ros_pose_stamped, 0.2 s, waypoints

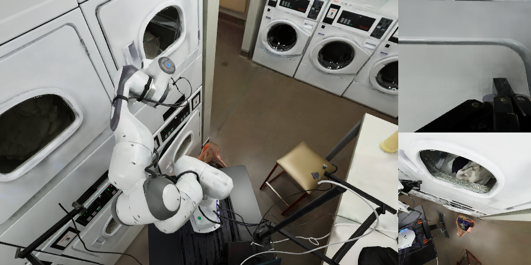R 446 234 1523, 46 46 -76, -71 70 0, 0. Camera -351 84 2283, 56 -11 -82, -19 -98 0
pose: {position: {x: 0.4461, y: 0.2337, z: 1.5230}, orientation: {x: -0.364, y: 0.864, z: 0.132, w: 0.321}}
gripper: {position: 0.0000}

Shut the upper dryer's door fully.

pose: {position: {x: 0.4086, y: 0.1994, z: 1.5533}, orientation: {x: -0.359, y: 0.874, z: 0.125, w: 0.304}}
gripper: {position: 0.0400}
